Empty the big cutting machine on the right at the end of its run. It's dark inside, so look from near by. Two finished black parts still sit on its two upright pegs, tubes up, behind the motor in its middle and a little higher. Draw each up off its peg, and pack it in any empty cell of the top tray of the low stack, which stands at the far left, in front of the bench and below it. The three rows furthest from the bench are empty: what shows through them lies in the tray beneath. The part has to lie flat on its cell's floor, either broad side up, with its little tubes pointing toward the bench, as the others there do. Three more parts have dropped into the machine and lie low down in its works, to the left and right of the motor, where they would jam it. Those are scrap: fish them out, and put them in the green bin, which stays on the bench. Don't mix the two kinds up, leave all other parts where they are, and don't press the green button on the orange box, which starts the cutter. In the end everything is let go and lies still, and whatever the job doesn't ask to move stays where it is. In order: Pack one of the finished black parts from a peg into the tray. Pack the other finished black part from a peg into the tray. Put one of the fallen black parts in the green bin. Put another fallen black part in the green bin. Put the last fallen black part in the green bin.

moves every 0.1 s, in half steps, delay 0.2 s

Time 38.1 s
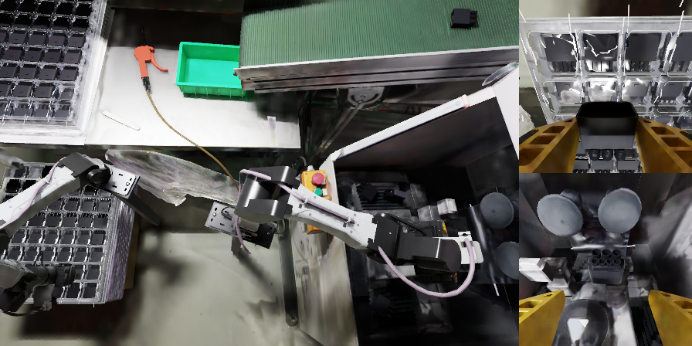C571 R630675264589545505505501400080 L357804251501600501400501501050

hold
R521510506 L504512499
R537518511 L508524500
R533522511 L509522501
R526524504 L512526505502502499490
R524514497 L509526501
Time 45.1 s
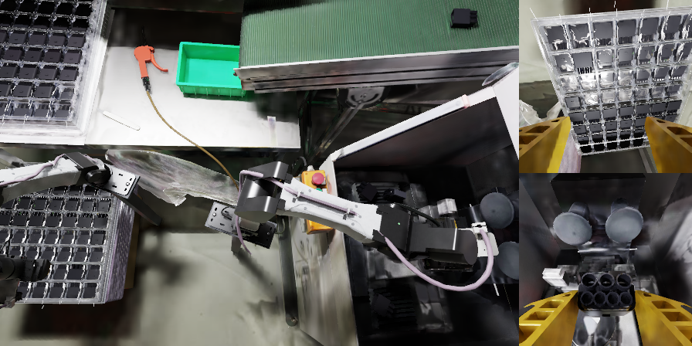C571 R628664268588547507507503400050 L348768256491600505401491508072

R453488557493466490490 L473408548500504515500
R465480549495470489490 L473422534498502515500
R465478551494468487490 L474424537498502515507
R463484557494466487490 L482424550500502515507
R458490568493462485490 L483414560501504516500
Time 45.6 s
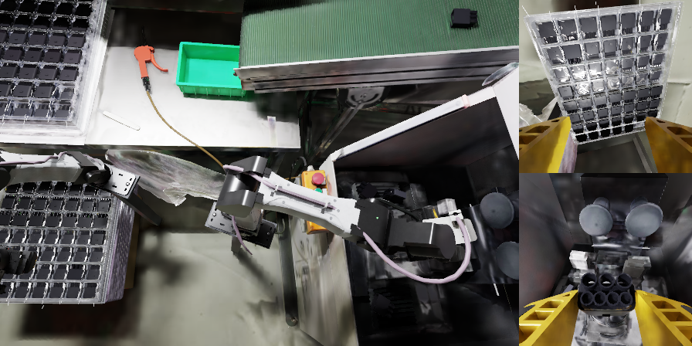C571 R619665275587545518519501402050 L344755262485599505402485510074

R468482558493466485490 L483428545498502515500
R466482559493466485490 L483432547500504515500
R460486561495464485490 L489434560502504514500
R452492569495460485490 L490426570503506516500
R463486556495466485490 L488438554501504516500
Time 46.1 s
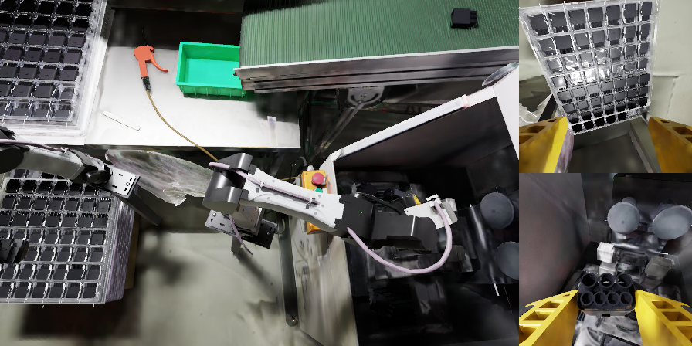C571 R612666284585543531535499406050 L343743270480598507403479513078

R461486556495466483490 L489442558503504516508
R457490557495464483490 L493446571505506515508
R449494564497460482490 L494438581505508515500
R460488552497466484490 L492448563503506516500
R458490553497466484490 L493452565505506515500
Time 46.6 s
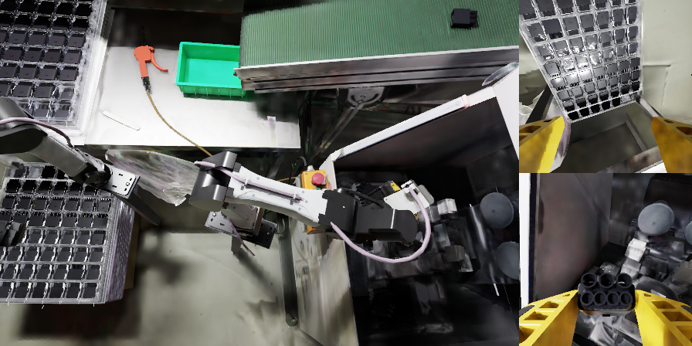C571 R603669294580539545551495414050 L342732281474596510405472517085

R453492557497464482490 L499458578509508514500
R446496561498462482490 L501452590509512516500
R457490549498468482490 L499458570507508515500
R458492547498466482490 L499462571509510514508
R455496550498464482490 L504466580510512513508
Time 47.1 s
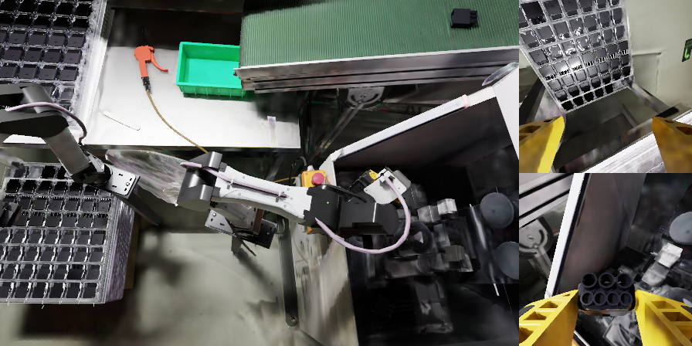C571 R594671303573535558565492424050 L342722294467593514409465523085

R446498557498462480490 L506462594511514515505
R456492547498468482490 L504468574509510514500
R457490545500468481490 L507472575512512511500
R455494545500466479490 L514476584514514510500
R449500552500462479490 L515472596514518512500
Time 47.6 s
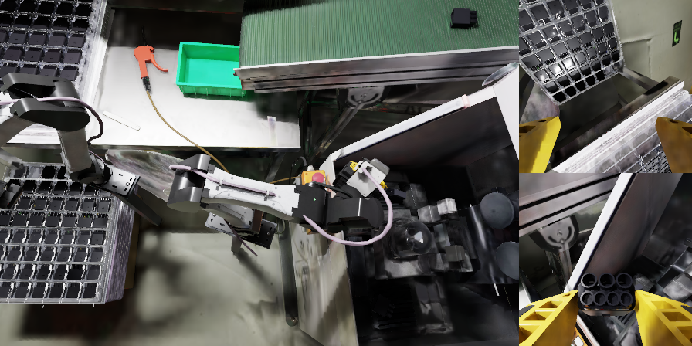C571 R586674312564531570576486437050 L342715308462590521415457530093

R459494542500468481490 L513476576512512511500
R458492540500468481490 L515478575516514510500
R455494543500466481490 L522482583517518507500
R450496547500464479490 L526478597518522509500
R459492538500470481490 L521482575515516508500
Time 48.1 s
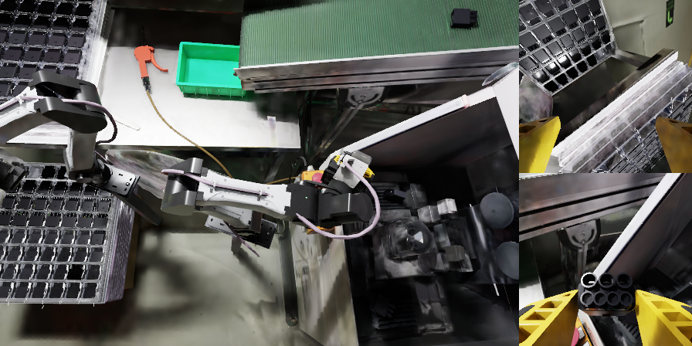C571 R579676319554527579584480449050 L344711321460587530421451537093

R459492536502470480490 L525484574517516507500
R456494539502468479490 L531486580518520505500
R449498543502464479490 L537482593520526504500
R460492533503470482490 L530484570518518503500
R460492533502470480490 L534486569519518500500
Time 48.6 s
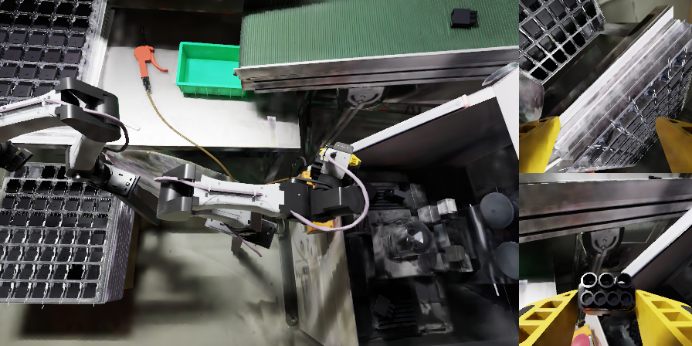C571 R571678326542523588589473464050 L347708336461582542430444545093

R455494537504466478490 L542488575519522500500
R448496541504464478490 L547486584521526500500
R446496542504462478490 L551482583523528499500
R444494543503460476490 L555482581522528497500
R447494539503462476490 L553482576523528499500
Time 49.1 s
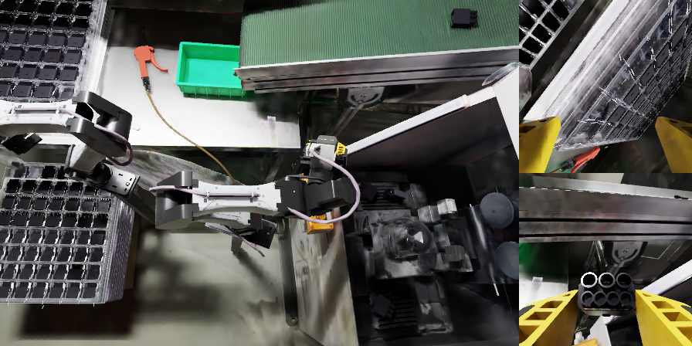C571 R562680335526520595592464482050 L354704352470577557440439551093

R447492538505462475490 L560482571522528497500
R445492538507462475490 L567482567522530495500
R448492535505464477490 L567484561521528493500
R446492536505464477490 L572482557520530492500
R447492538507464477490 L577482553520530490500
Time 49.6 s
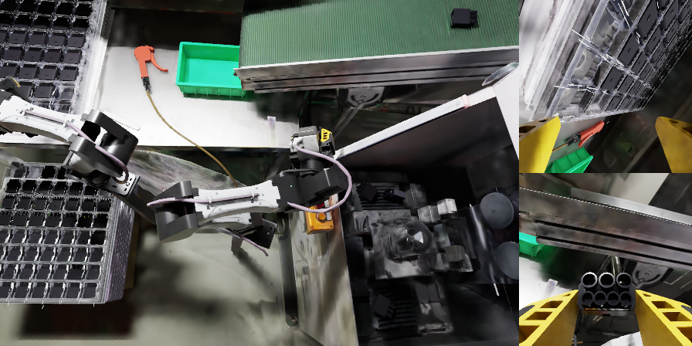C571 R553681342508517598589454500050 L364701364483571568450434556093

R450494534506466479490 L574482548518528490500
R448496535507466481490 L578482543520530490500
R445494538508464479490 L585484538519532488500
R450494534507466481490 L581486531517530488500
R447498533505466482490 L584482528517532486500
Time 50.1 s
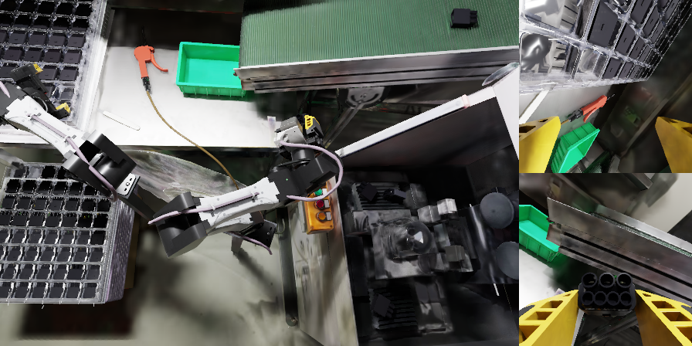C571 R542680350489514598579441517050 L377698374501565576460431560093

R444494534508464479490 L587482525516534484500
R451490530510468478490 L577484520515530487500
R446490529512468479490 L582484514514532485500
R436488530514466477490 L590482512516536484500
R446494523510470484490 L578486509514530485500
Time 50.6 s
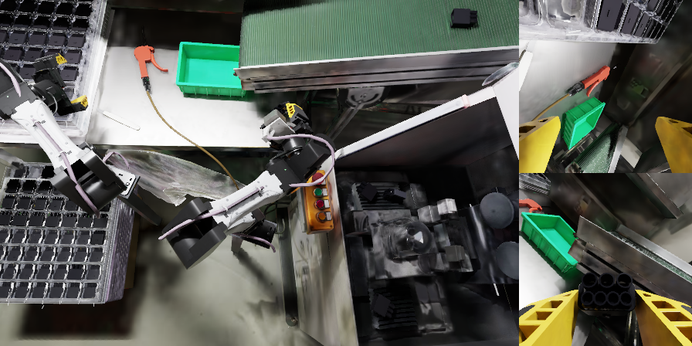C571 R530681358468513594565431532050 L393695380524557579470427562093

R444498522510470484490 L581484504514532485500
R436498524513468481490 L587484502512536484500
R445498519512472484490 L573486498510530484500
R444500515512472484490 L573486494510532484500
R434500516514470483490 L579484492512536484500
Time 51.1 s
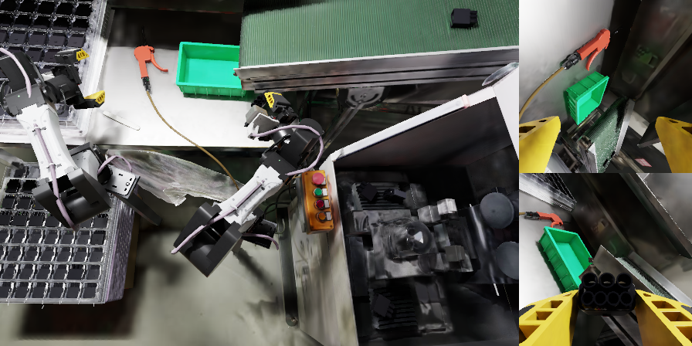C571 R517680362450511586551423539050 L406692382543549576479424561093

R444498515514474483490 L570486489510532486500
R441500512514474485490 L571486484510532484500
R434500510516472484490 L574486483512536484500
R442500508515476487490 L567486481510534486500
R441502506515476487490 L568488477508534485500
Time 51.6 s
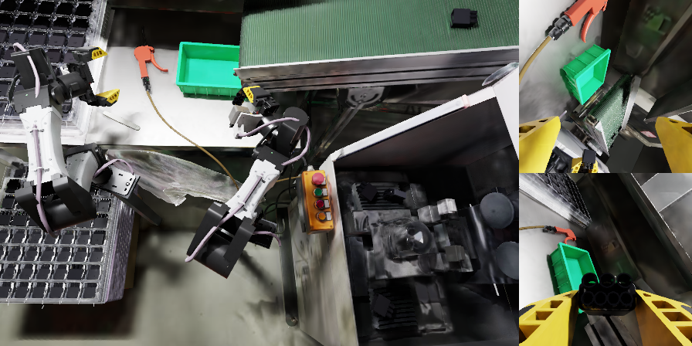C571 R503680364434509575535416541050 L419689383560541569487420559093

R432502504517472486490 L570486476510538486500
R440502502515474487490 L563488474508534487500
R439502498517474488490 L562490470508534487500
R431496494521472487490 L564490470508538487500
R437498494518476490490 L558492469507534487500
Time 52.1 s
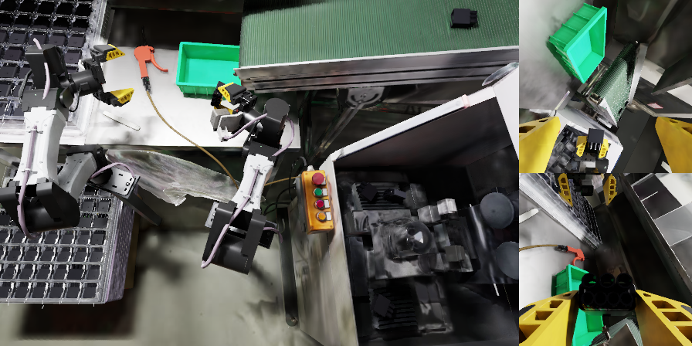C571 R489680364421508561521410539050 L430685381576532557495416553093

R436500491518476490490 L555494468507536487500
R431500488520474492490 L556494464508538487500
R438502488518476492490 L552496465508536487500
R465502496513486494490 L556496457510540486500
R489502504507496496490 L558494452510542486500
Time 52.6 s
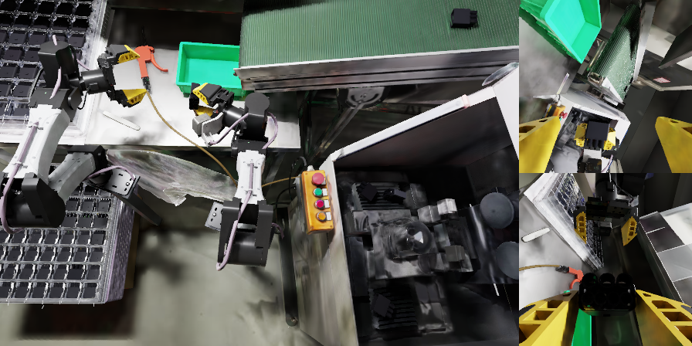C571 R473680360410506544508405531050 L441682378588523542501411545093

R498500507506500498490 L545498457505534490500
R499500509 L539502456505532490500
R498500507 L536502460510532491500
R500502506 L537500457510534491500
R500498506 L524504463503526495500
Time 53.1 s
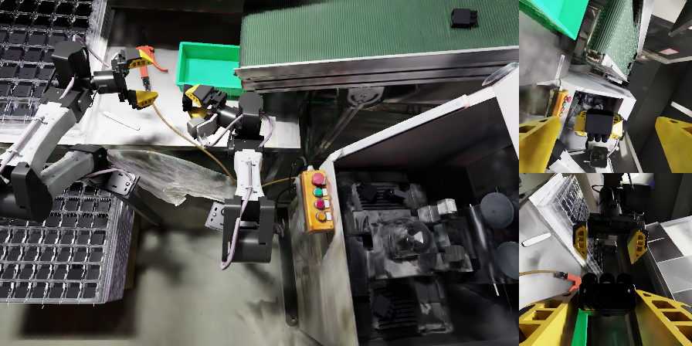C571 R470680359409506541506404527050 L450681373596514525504407536093

R499498504 L520504462501522496500
R501496504 L518502465505520494500
R501494502 L518502465506520494500
R501494502 L516506466503520495500
R501494502 L516506466503520495500
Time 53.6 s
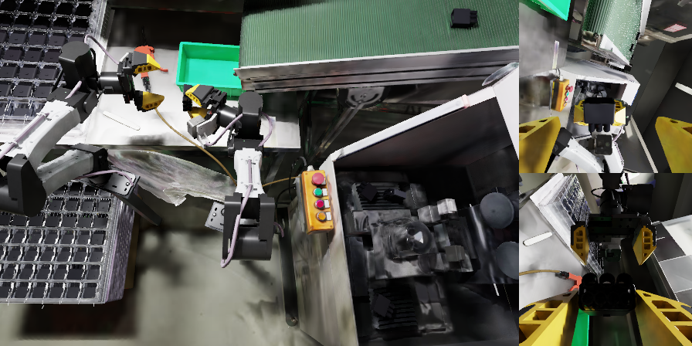C571 R470681359409506541506404528050 L454680370599510513506405529093

R501494502 L516506466503520497500
R501494502 L515506468501518497500
R501494502 L511504474501514497500
R501494502 L505504477501510497500
R501494502 L502504480501508497500
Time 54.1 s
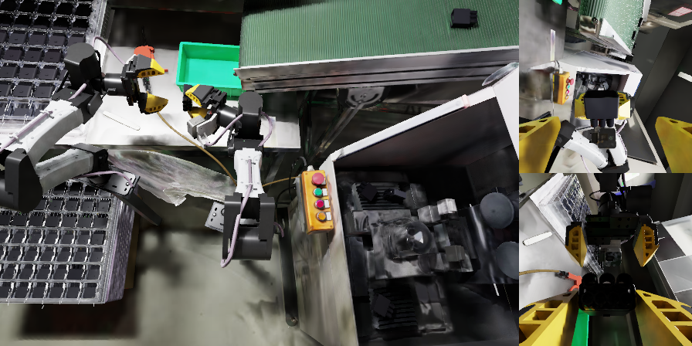C571 R470681360409506541506404527050 L457680367600508505506404526093

R501494502 L502506480499508498500
R501494502 L502504480499506498500
R500496500 L503506482497506499500
L502502485
L501496489
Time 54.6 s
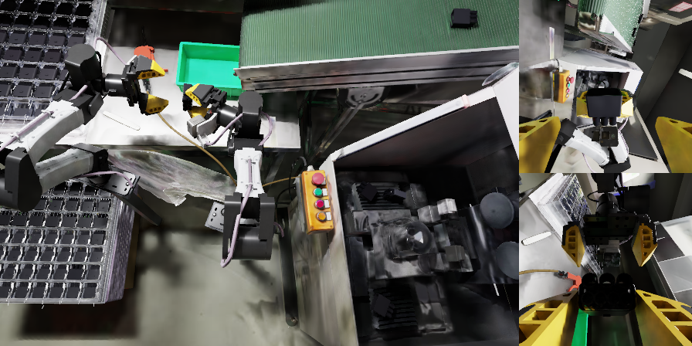C571 R470680360409506541506404527050 L457681366600507503506404526093

L500496494
L501498496
hold
hold
hold
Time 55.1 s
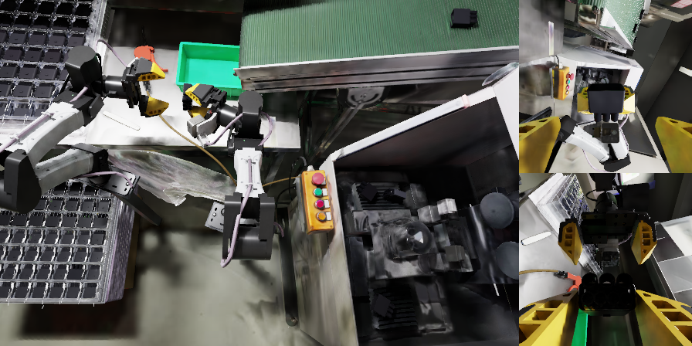C571 R470680360409506541506404527050 L457681364600506501506404526093

hold
L516502499501498502500
L535502498501494504500
L542504501501490504500
L539504511501486504500
L526506517499484503500
L521508521497484503500
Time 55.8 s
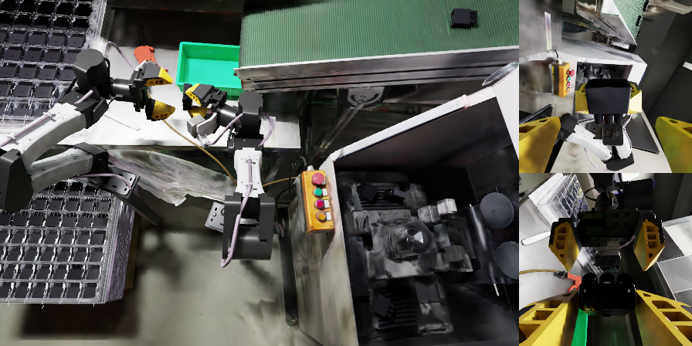C571 R470680360409506541506404527050 L463681361600507497508403524093

L519510521495486504500
L521510521495488504500
L514508519497490503500
L514506519499492503500
L516502516501492502500
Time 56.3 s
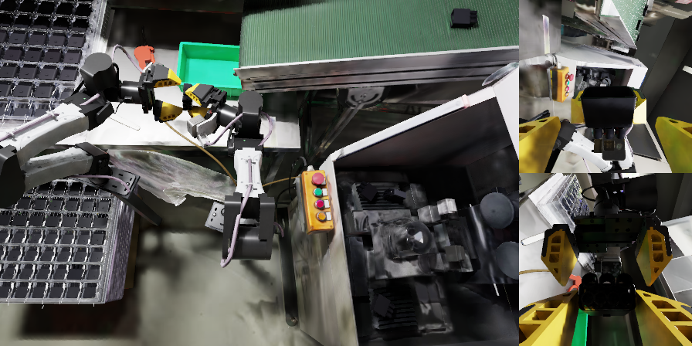C571 R470680360409506541506404527050 L467681361600508501508403525093

L519502515499494503500
L517500516500494500500
L512496517500492500500
L505496517500492500500
L503496516500494500500
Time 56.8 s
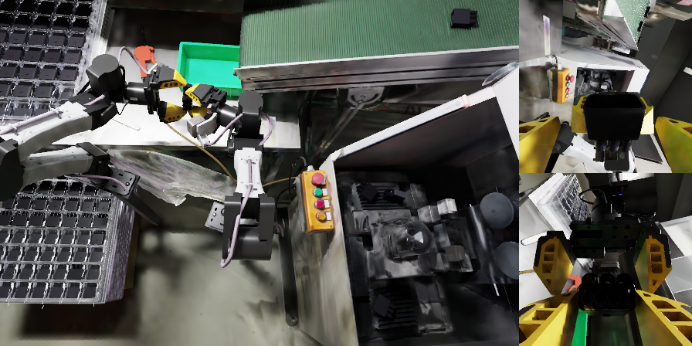C571 R470680360409506541506404527050 L470683361600509502508403525093

L502496514
L502498512
L502496512
L500494508
L500492506
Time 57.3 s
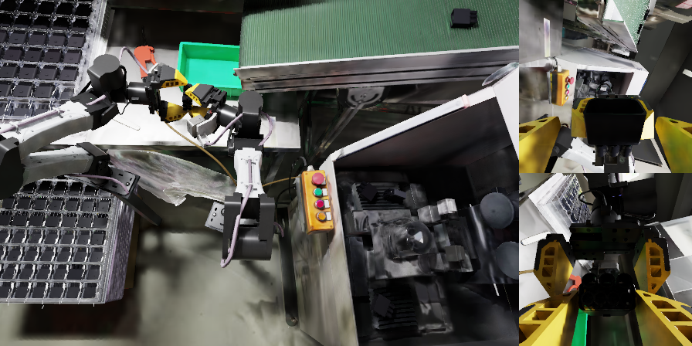C571 R470680360409506541506404527050 L471683362600509503508404526093

L499490504
L501490504
L501492502
L501496502
hold
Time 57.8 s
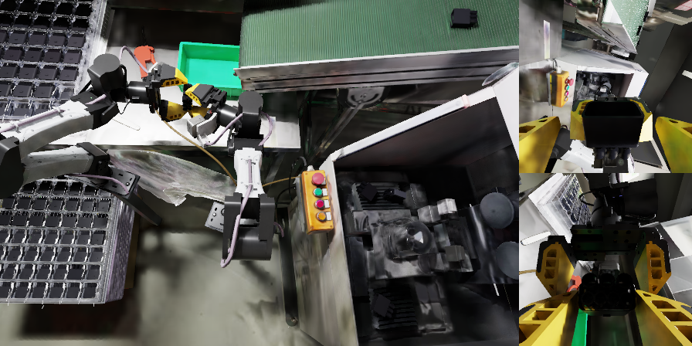C571 R470680360409506541506404527050 L471683363600509504508404526093

hold
L500500500500500500460
L500500500500500500460
L500500500500500500460
L500500500500500500460
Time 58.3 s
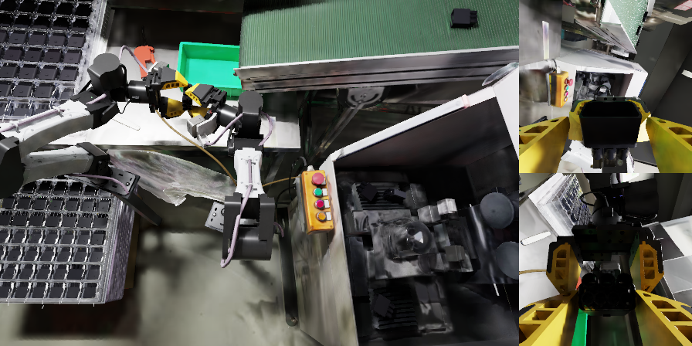C571 R470680360409506541506404527050 L471682363600509504507404525064

L499504498499500503460
L499504498499500503460
L499504498498500501460
hold
hold
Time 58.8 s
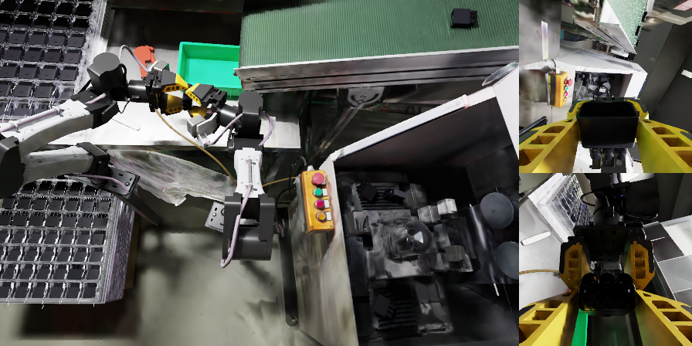C571 R470680360409506541506404527050 L471682363600509504507403525050

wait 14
R501500502500500500531
R501500502500500500531
R501500502500500500525
L501494502
L501494502
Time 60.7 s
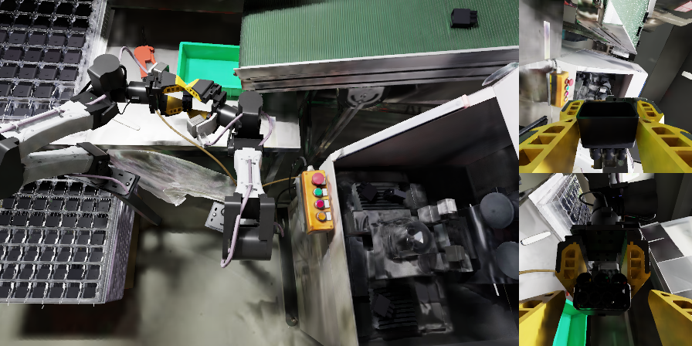C571 R470680360409506541505404526079 L471683363600509504507404526050

L501494502
L503494501
L503494501
L501494502
L501494502
L501494502
L501494502
L501494502
L503494501
L503494501
L501496502
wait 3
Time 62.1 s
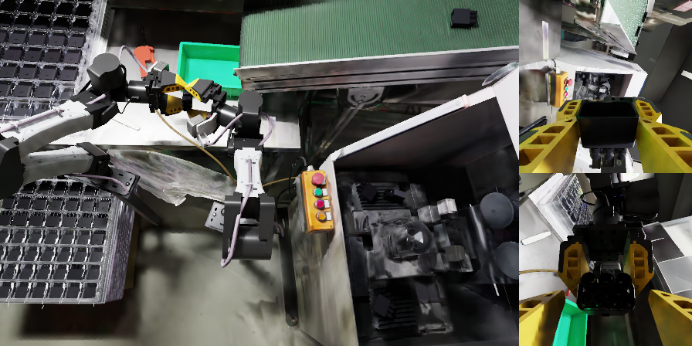C571 R470680360409506541505404526079 L471682363600509504507404526050

R529500493496504499500 L471500507497494503490
R558498486492506500500 L444500515495490504490
R574492477496506499500 L426490517499488503490
R565482488496512501500 L428488518497482503490
R555482502492518502500 L432492523492476507490
R550490514482524503500 L433494527490470507490
R550496520475530506500 L434494529490466507490
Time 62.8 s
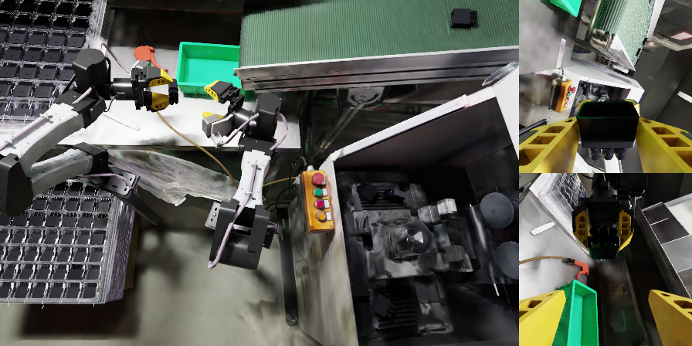C571 R482681360414510550510407536079 L459684369597516517509408538050

R553498523472536505500 L432498523488466508490
R558502524470540505500 L431500521487462510490
R563504522470542505500 L428502518488460510490
R565506520470542505500 L426502519490460509490
R565506513468544506500 L422504518491458511490
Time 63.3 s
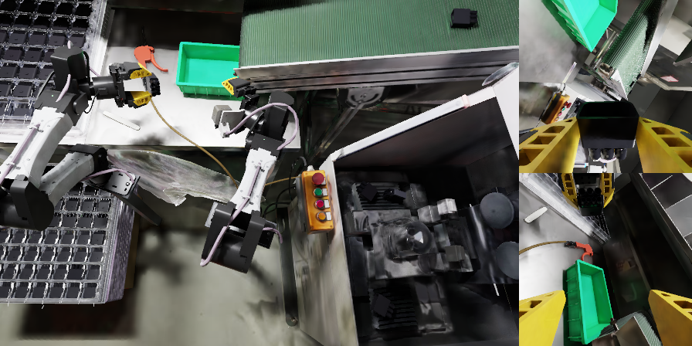C571 R493682365425519563522417551079 L444686374588528538503417556050

R566506509470544505500 L422508518491458511490
R566506503470544505500 L419508517493458513490
R567508500470544505500 L417510515494456514490
R565508494470542505500 L412512515497456516490
R564508490472542505500 L412512513497458516490
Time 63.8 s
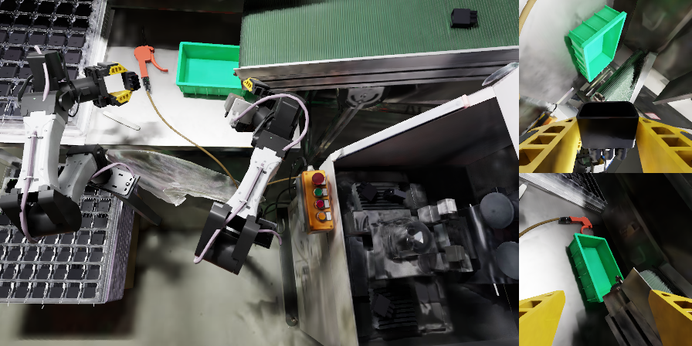C571 R505685367443533575540431561079 L428689377570540558488426566050

R545502490482530503500 L438508509500472513490
R542502487482530503500 L439508506500474515490
R544504480478532505500 L430512505496470514490
R539502484482528503500 L438512503495474512490
R540502481484530503500 L434514502495474512490
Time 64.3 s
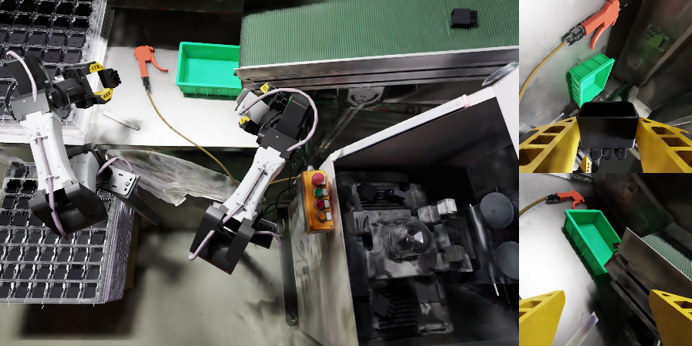C571 R515688365459546579556445562079 L412691379549548573476427564050

R540504475480532504500 L425516500496470514490
R537504476482528503500 L431514501496474514490
R537500476482530503500 L429514493493474513490
R537502472481530506500 L423516488492472513490
R535502472483530505500 L427514489494474514490
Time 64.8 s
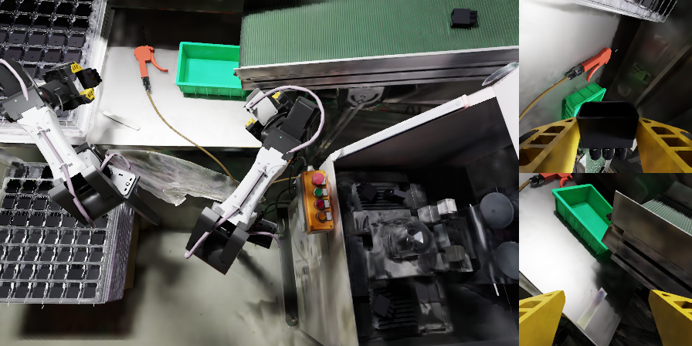C571 R522690361472557577568455558079 L398694379529554579467428561050

R535502472485530507500 L429514482492474515490
R533502471483532507500 L425516475490470514490
R529502472483530507500 L429516474491472511490
R529498472484530509500 L430518465488472510490
R530500470485532511500 L431518459487472510490
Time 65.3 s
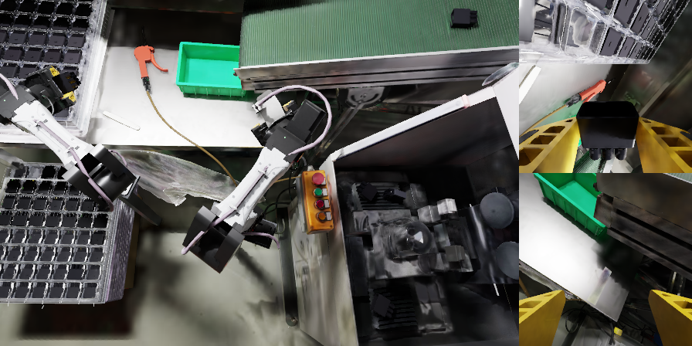C571 R529691356483566573580467549079 L382697376507561579459429558050

R527502473485530511500 L434514462488474510490
R525504473485532511500 L436514455487474510490
R525504473483532514500 L437518446486474509490
R525504473483532514500 L442516447486474509490
R526504475485532513500 L446516441486476509490
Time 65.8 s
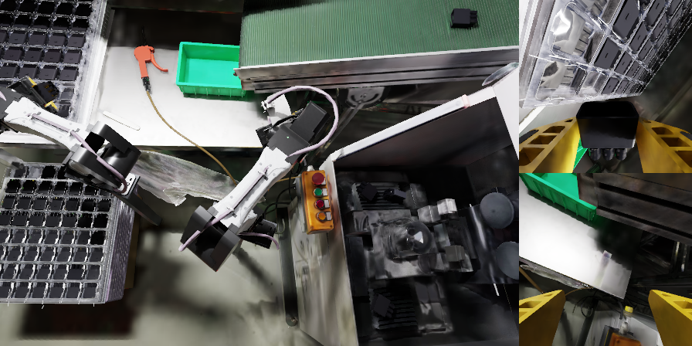C571 R533692351491573568590477537079 L368700368487567573449432553050

R524504476486534515500 L449516436485474507490
R524506476486534515500 L453516435485474505490
R523506478486534515500 L458516431482476503490
R523504478486534517500 L462518424482474502490
R521504479488534516500 L464518423482474503490
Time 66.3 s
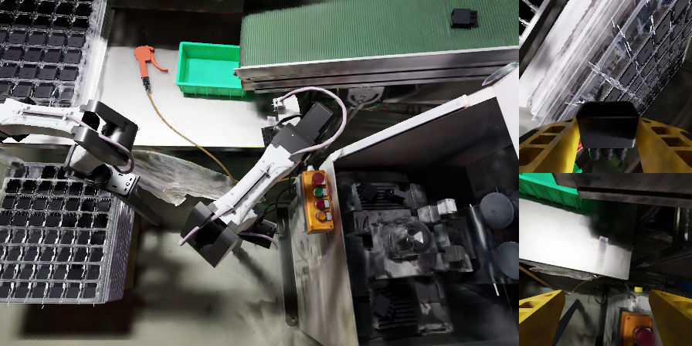C571 R538692347498579561597487520079 L357703355472574561439437548050

R521504481490534516500 L467518422484476501490
R519504481490534516500 L471518419483476499490
R519504481490534516500 L472518417482476497490
R512502486493526513500 L483512445487484498490
R513502488493526513500 L486514442488486495490
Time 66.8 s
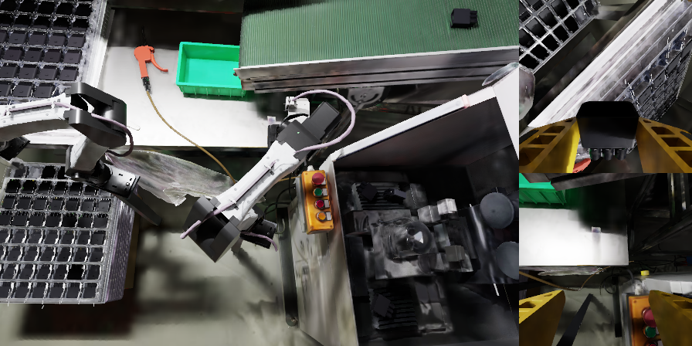C571 R542693344502584555600497501079 L349707339462580546429443540050

R513502488493528513500 L485514431488482495490
R517502486492532515500 L480518416485478492490
R512502486493526513500 L487516437488484495490
R513502488493526513500 L486516435489486493490
R515504487493528513500 L484518428489484493490
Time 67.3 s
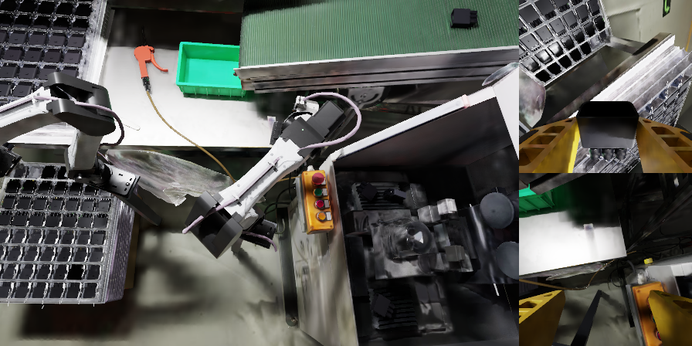C571 R545693343504586551599504484079 L345710325460585534421449533050

R517504486492532515500 L480522414487482492490
R512504486493526513500 L485518433487488493490
R513502488495526510496 L485520433489488493490
R514502485495528510500 L486524427489488491490
R516502484493532513500 L482530416490484488490
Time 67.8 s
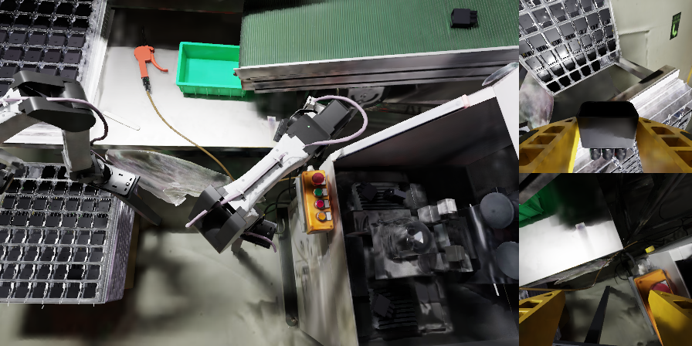C571 R547693341506588546594510469079 L342713312462589525414456526050

R512504486493528513500 L488524435491488492490
R512502486493528511500 L489528437491490492490
R512502486493530513500 L485534431493490490490
R516502484493532513500 L482542422492488488490
R514504485495526510500 L489536438493490490490
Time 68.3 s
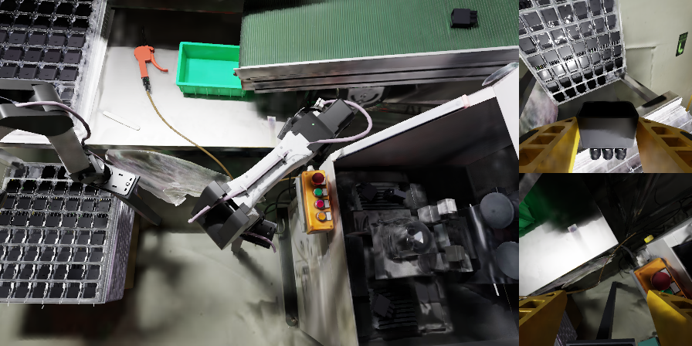C571 R550693340507590542587515453076 L338718298467593517409463520050

R512504484495528510500 L490538442493492490490
R512502484493530511500 L485544438493492490490
R516502483493532511500 L482554430494492487490
R514504485494528508500 L492544446496492489490
R514504483494528508500 L490548449495494489490
